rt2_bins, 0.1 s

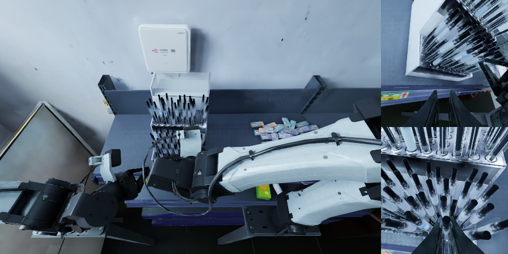R 181 -35 125, 83 8 -56, 12 -99 3, 9. L 114 97 116, 73 -52 -44, -12 -74 66, 15. Camera -78 -39 576, 61 0 -79, -1 -100 0

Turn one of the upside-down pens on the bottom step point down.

0 128 128 128 128 128 128 255 128 128 128 128 128 128 216
